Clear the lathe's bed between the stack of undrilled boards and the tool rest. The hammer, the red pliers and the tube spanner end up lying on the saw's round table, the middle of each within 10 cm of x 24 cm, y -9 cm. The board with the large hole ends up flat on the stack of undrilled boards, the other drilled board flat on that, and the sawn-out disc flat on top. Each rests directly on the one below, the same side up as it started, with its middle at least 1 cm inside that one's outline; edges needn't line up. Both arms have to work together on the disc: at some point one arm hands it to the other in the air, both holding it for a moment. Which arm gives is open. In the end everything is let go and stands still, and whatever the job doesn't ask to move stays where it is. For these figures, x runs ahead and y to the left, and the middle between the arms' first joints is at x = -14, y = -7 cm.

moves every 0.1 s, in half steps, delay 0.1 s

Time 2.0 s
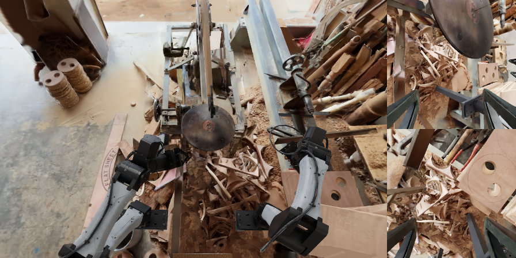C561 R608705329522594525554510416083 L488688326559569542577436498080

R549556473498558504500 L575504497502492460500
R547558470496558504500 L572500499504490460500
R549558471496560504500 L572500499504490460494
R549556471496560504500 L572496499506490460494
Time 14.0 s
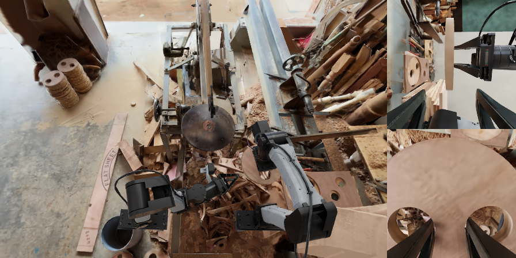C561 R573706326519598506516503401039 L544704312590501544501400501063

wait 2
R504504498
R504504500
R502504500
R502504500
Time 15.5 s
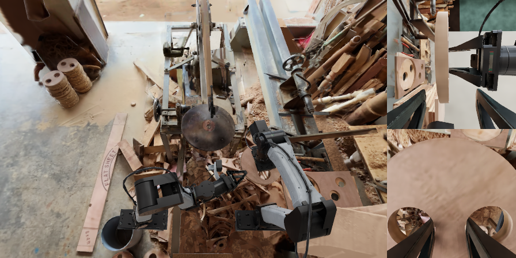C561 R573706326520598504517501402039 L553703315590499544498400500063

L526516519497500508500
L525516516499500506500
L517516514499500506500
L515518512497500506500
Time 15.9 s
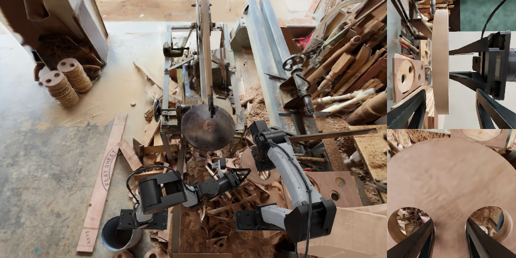C561 R573706326520598504517501402039 L557703317590499544499400500063

L513514511499500506500
L515510512
L515512512
L509514509499498506500
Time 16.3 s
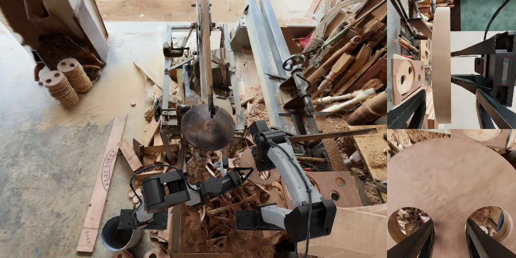C561 R573706326520598504517501402039 L560703318590499544499400500063

L503514508497498506500
L497514506497498506500
L497512506499498506500
L497510506
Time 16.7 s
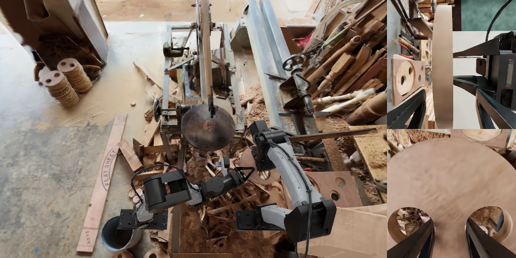C561 R573706326520598504517501402039 L561704318590500544500400500063

L497510506
L497508506
L498504504
hold
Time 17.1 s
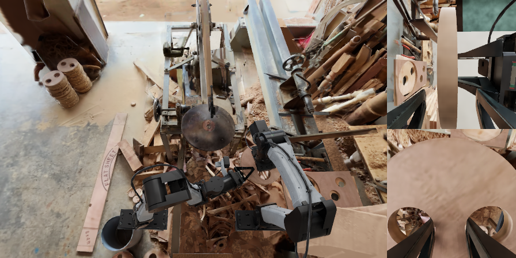C561 R573706326520598504517501402039 L561705319590501544501400501063

hold
hold
L500498500500500500460
L500498500500500500460
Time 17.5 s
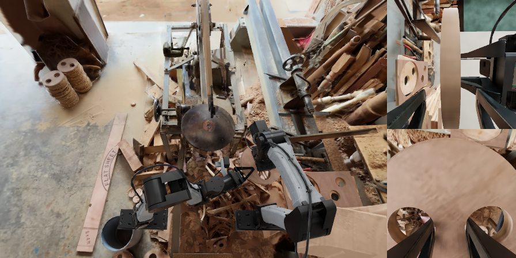C561 R573706326520598504517501402039 L561705319590502544502400501054

L500498500500500500460
L500496500500500498476
L500500500500500500486
L500500500500500500486
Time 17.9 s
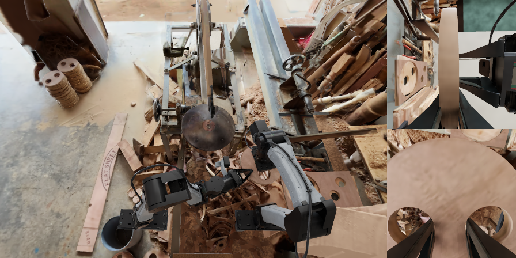C561 R573706326520598504517501402039 L561705319590502544502400501015

L500500500500500500486
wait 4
R500500500500500502524
R500500500500500502524
R500500500500500502522
L500488500
L500482500503500492490
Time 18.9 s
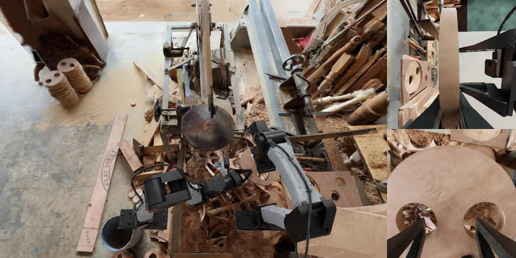C561 R573706326520598504517501402062 L561708319590506544505400502015

L500482500503500492490
R496476500 L500482500503500492490
R494452499 L500484500503500492490
R510440499 L500486500501500494490
R529446493 L500492500
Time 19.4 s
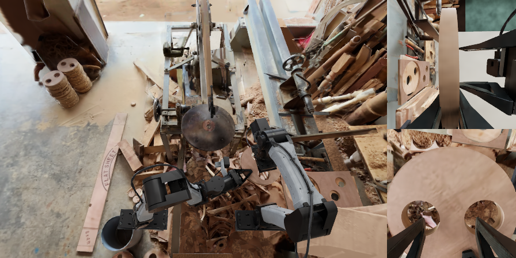C561 R573701327519598507517503402062 L561706319590503544503400501015

R548470485492500499500
R556486483490498499500
R557494488492494499500
R555496493496492500500
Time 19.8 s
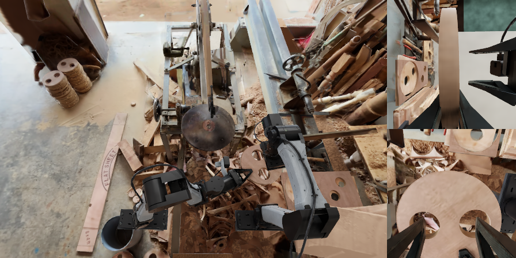C561 R580696326520598504514501401062 L561705319590502544502400501015

R557496497500490502500
R556498499502490502500
R558500504504492500500
R558504508506492501500
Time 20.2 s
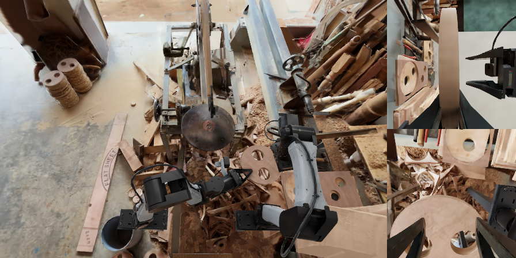C561 R591696324520598501513498401062 L561705319590502544502400501015

R559508510506494501500
R563514510504496498500
R565522508504500498500
R569532509502502498500
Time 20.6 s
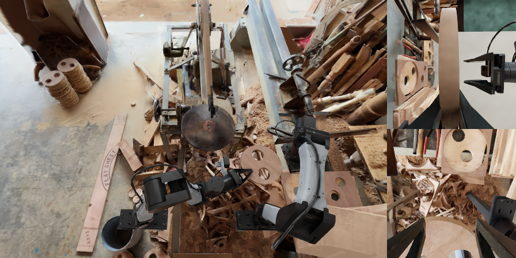C561 R601696323521598502510499401062 L561705319590502544502400501015

R576542507500506498500
R579546510502508498500
R559536512502504498500
R559540512504508496500
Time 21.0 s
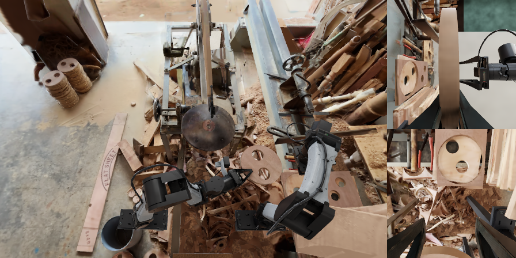C561 R613701322521598498503498400062 L561705319590502544502400501015

R565544510505512494500
R568548507503514494500
R574552505503516494500
R578550508503518492500
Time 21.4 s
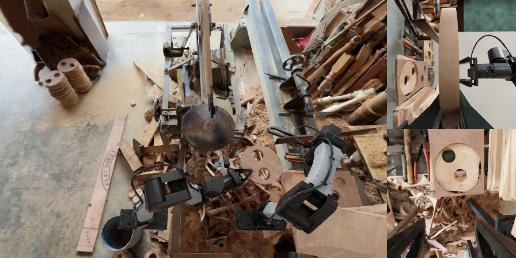C561 R621707321521598497495498400062 L561705319590502544502400501015

R584552504503520492500
R588554503501522490500
R590554501501522490500
R582548502501520488500
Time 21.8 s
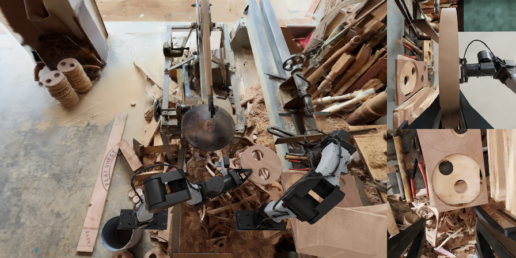C561 R632714320521598494483497401062 L561705319590502544502400501015

R584546500501520488500
R590542503501522486500
R582534504503520486500
R586532504504522484500
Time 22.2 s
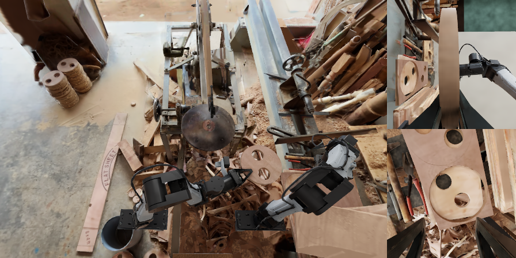C561 R643723319521597489474495404062 L561705319590502544502400501015

R588534503504524484500
R576528503503522486500
R580534500501524486500
R583536498501524486500
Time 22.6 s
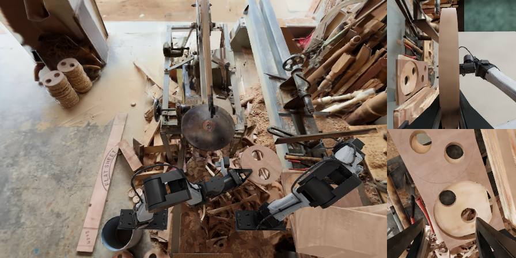C561 R653728318522597488464496407062 L561706319590502544502400501015

R570528501501520488500
R575534497501522488500
R577536495501524488500
R567528496501520488500
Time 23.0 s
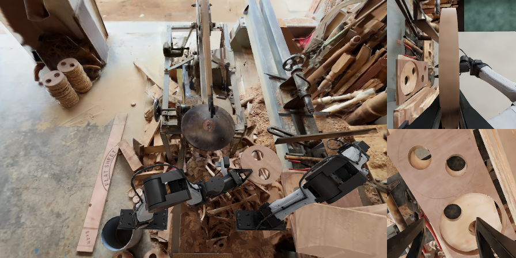C561 R662733318523596485456497410062 L561706319590502544502400501015

R563532494499520490500
R557528493499520490500
R561528496499520490500
R547524494499516492500
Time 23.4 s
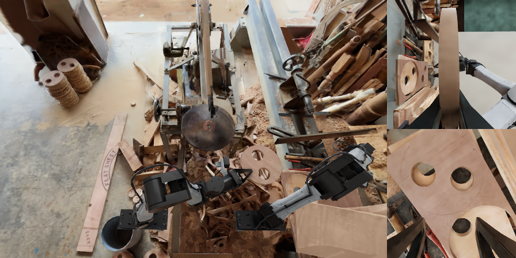C561 R670738318524596483448498414062 L561706319590502544502400501015

R541522492499514492500
R537518494499512492500
R537518496499512492500
R535520493499512494500
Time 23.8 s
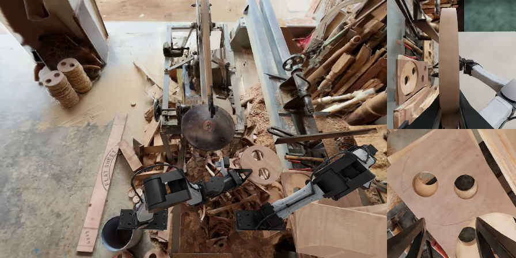C561 R674740317524595482444499417062 L561706319590502544502400501015

R533518493499512494500
R531518493499510494500
R529518493499510494500
R525518492499510494500
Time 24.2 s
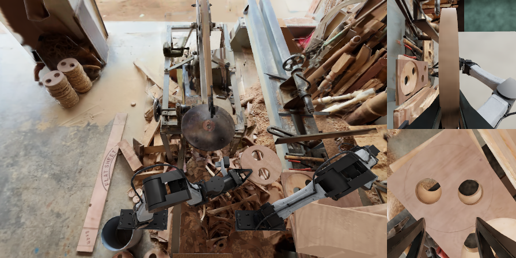C561 R678742317525595482442499419062 L561706319590502544502400501015

R523516492499508494500
R519512494498508496500
R517510494499506494500
R517508496499506494500
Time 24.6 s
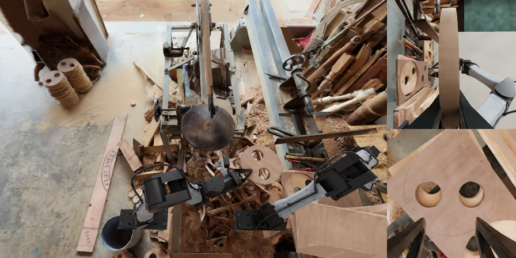C561 R679743317525595481440500420062 L561706319590502544502400501015

R513510493496504496500
R513510493496504496500
R511510495
R508506497
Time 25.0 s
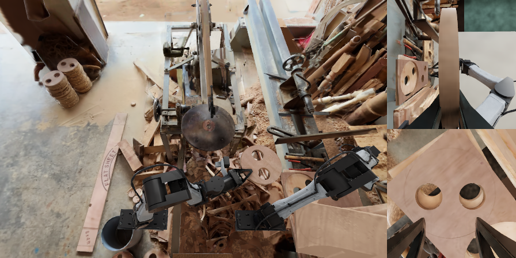C561 R680744317525595480439499420062 L561706319590502544502400501015

R506502499
R504498500
hold
hold
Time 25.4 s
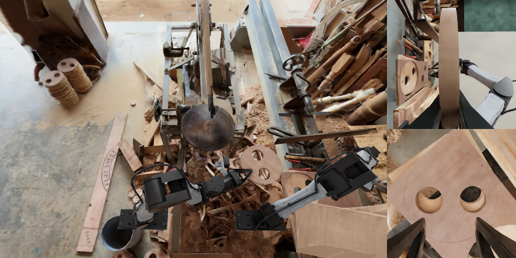C561 R681744316526594479439500421062 L561706319590502544502400501015

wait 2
R507528495
R511548491
R511564487
R505550488
R501544492
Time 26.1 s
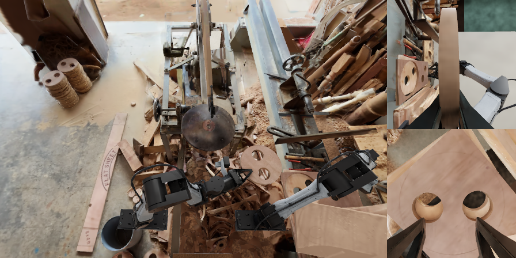C561 R683750315526594479437500422062 L561706319590502544502400501015

R499538494500494502500
R499540494500494502500
R495542489500494504500
R493538491499494506500
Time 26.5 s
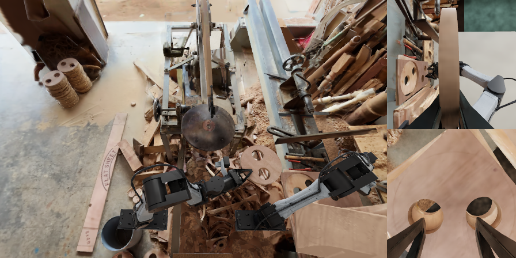C561 R685754314528594479437502422062 L561706319590502544502400501015

R493532493499494506500
R490530495499494506500
R490530497499494506500
R490530495499494506500
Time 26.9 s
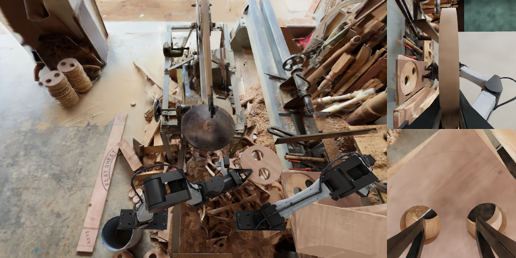C561 R685757313528594479437501422062 L561706319590502544502400501015

R488524495499494506500
R488518497499494506500
R486514499499494506500
R484514498499494506500
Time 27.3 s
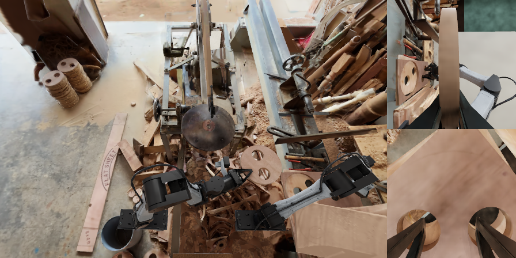C561 R686759313528594479437501422062 L561706319590502544502400501015

R484514498499494506500
R484514498499494506500
R486512499499496506500
R492506501
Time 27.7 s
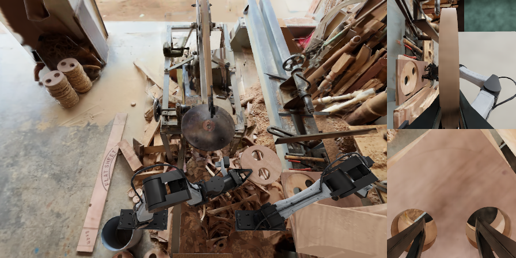C561 R685760312527594479438500421062 L561706319590502544502400501015

R496504504
R496504502
R496504502
R496502502
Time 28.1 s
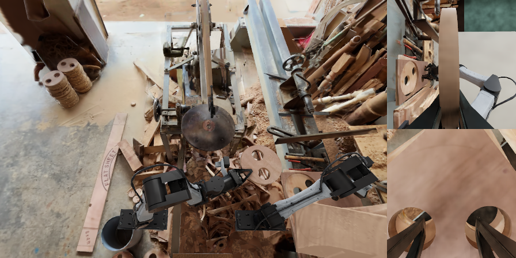C561 R685760313526594479439500421062 L561706319590502544502400501015

hold
hold
R500502500500500500460
R500502500500500500460
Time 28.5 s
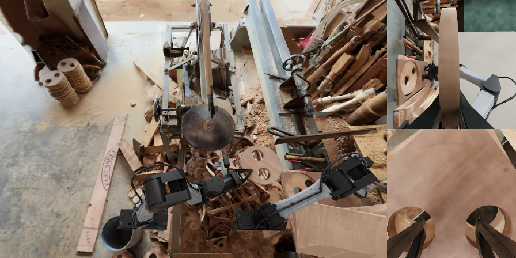C561 R684761313526594480439500421053 L561706319590502544502400501015

R500500500500500500460
R500500500500500500461
R500500500500500500461
R500500500500500500461
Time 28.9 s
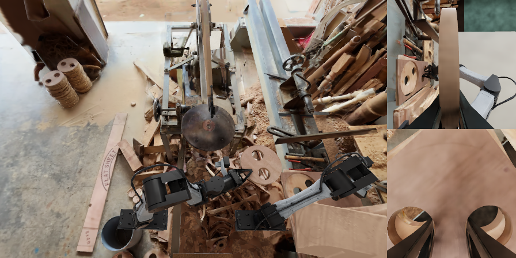C561 R684761313526594480439500421040 L561706319590502544502400501015

R500456504
R499412508
R498382520
R499354532
R509364533503502490490
R511386527505502486490
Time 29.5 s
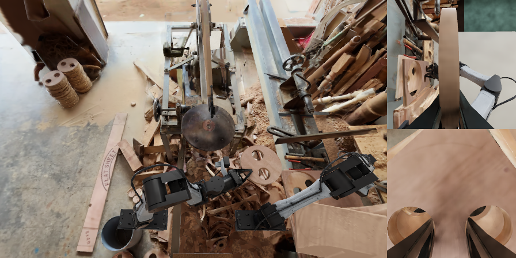C561 R683755314521595478440495421040 L561706319590502544502400501015

R509416513503502488490
R508436503503504492490
R512440503503504490490
R516438504503504488490
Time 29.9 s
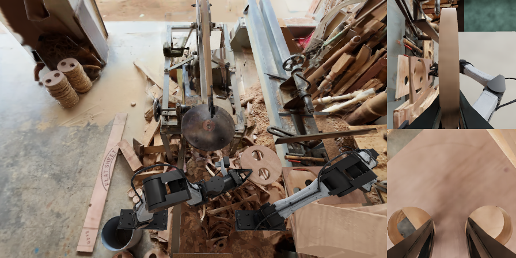C561 R682750316521595478440495420040 L561706319590502544502400501015

R520442506505502486490
R518448506503502488490
R514468503503500492490
R506492501
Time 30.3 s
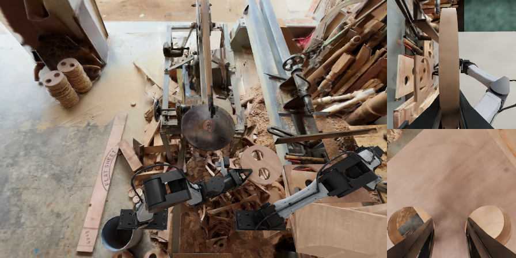C561 R684742317525595480439500421040 L561706319590502544502400501015

R498510496
R496512496
R496512496
R498512496
R498512498
R498512498
R498512498
R498512498
R498512498
R498476502
R497442506
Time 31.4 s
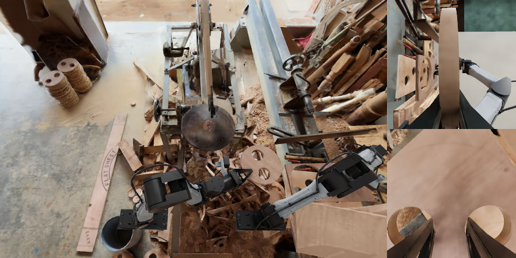C561 R684741317527594481439501421040 L561706319590502544502400501015

R499414508
R503398510
R499400510
R491406509
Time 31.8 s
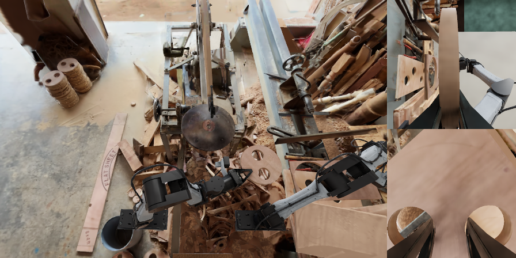C561 R686731318526594480439501421040 L561706319590502544502400501015

R487414507
R485420507
R485430505
R486438503
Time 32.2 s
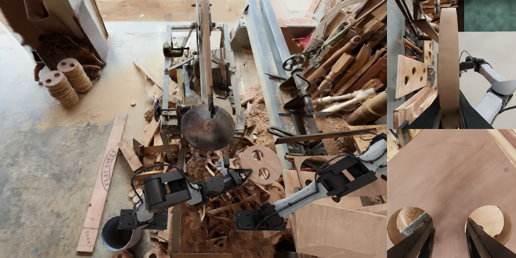C561 R687718320528594481440502420040 L561706319590502544502400501015

R486446499
R485452492497502506490
R483452468497502506490
R483446444497502506490
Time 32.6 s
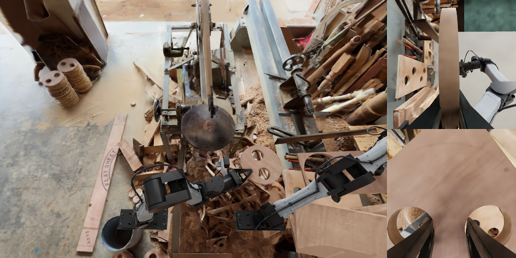C561 R686708320528594481440502420040 L561706319590502544502400501015

R484458432
R489458425
R489458427
R490460435505496492490
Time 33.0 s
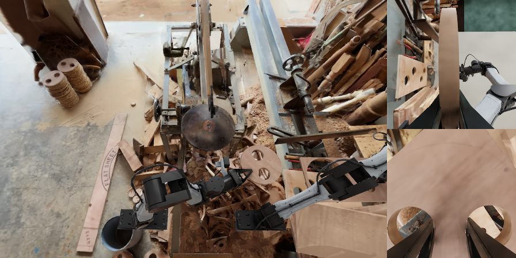C561 R685707310522595477438496422040 L561706319590502544502400501015

R494464435507496491490
R499470432507496489490
R503472426507496489490
R504474422509494489490
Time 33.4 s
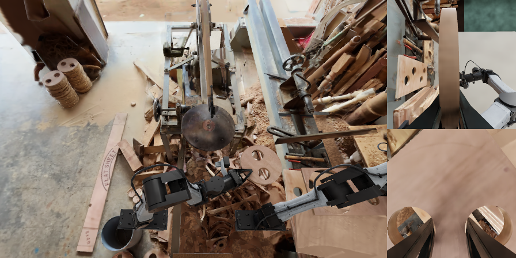C561 R682707297521595476437494423040 L561706319590502544502400501015

R506472442509494489490
R503472444509492489490
R504474442509492491490
R502476442509492491490
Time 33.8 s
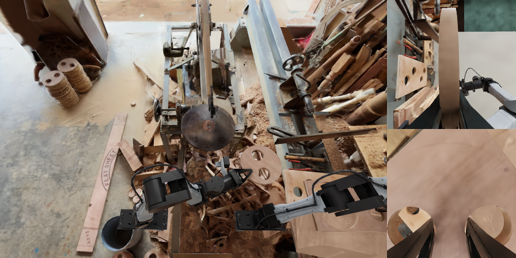C561 R682707283521595475436494423040 L561706319590502544502400501015

R501476432509492491490
R501476428507492489490
R502474438507492489490
R505480444507492489490
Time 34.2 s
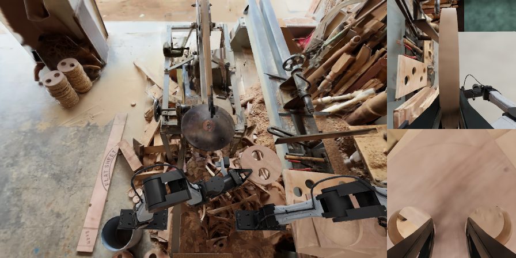C561 R680707270520595476436494423040 L561706319590502544502400501015

R509486453507490489490
R506492458507490489490
R507490467507492487490
R510490483507492487490
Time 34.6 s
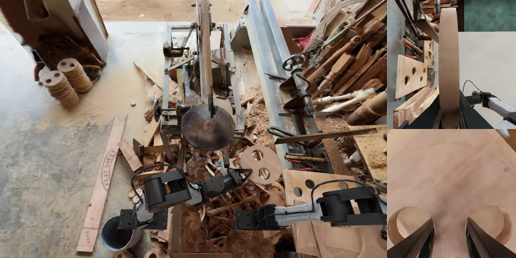C561 R679710260519595476437493423040 L561706319590502544502400501015

R515490495508492485490
R516490502508494485490
R514492503506494484490
R510494501505496488490
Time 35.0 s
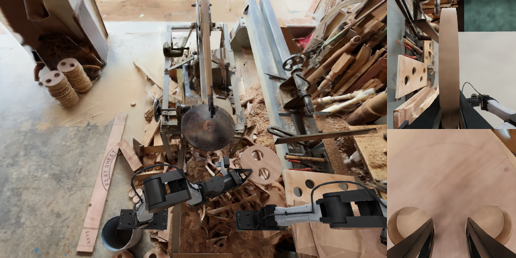C561 R680712257521595477438495422040 L561706319590502544502400501015

R508498499505496490490
R506502497505496492490
R504506496505498492490
R502504498505498494490
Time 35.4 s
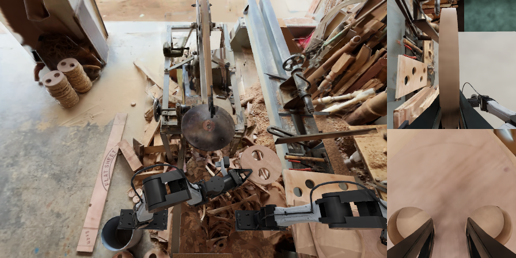C561 R681713257524595478438497421040 L561706319590502544502400501015

hold
hold
hold
hold
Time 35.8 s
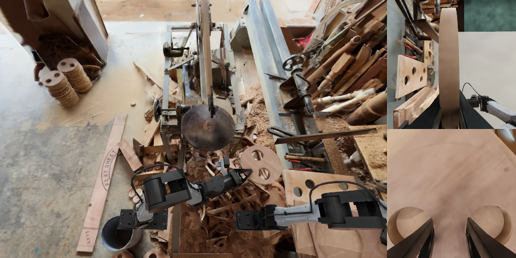C561 R681713257525595479438499421040 L561706319590502544502400501015

hold
hold
hold
hold
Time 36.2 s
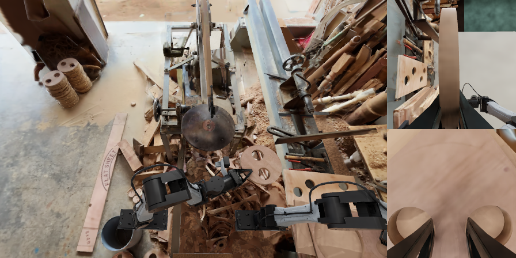C561 R681713257526595480439500421040 L561706319590502544502400501015

hold
R498498500500500500523
R500498500500500500523
R500498500500500500521
hold
R500496502
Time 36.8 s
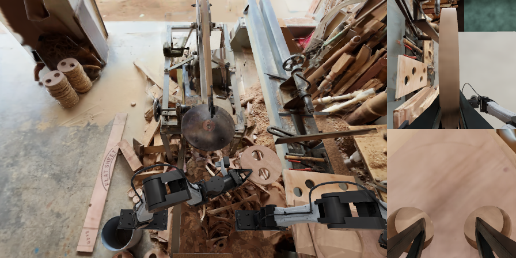C561 R681714257525595480439500421062 L561706319590502544502400501015

hold
R495466510
R488434517
R478430542
R470438563
R460462577
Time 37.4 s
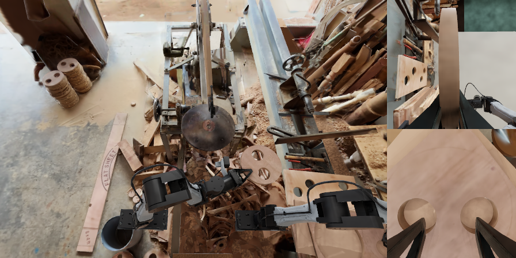C561 R679706259526594480439500420062 L561706319590502544502400501015

R458490580
R454510576502506504500
R462516563501508506500
R464510565500508502500
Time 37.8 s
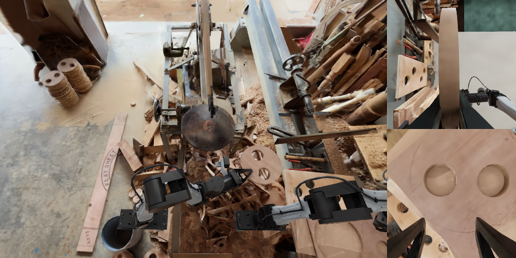C561 R673703272527594481442500419062 L561706319590502544502400501015

R465504567500508500500
R466504557500508500500
R466504561500508500500
R464506563500510500500
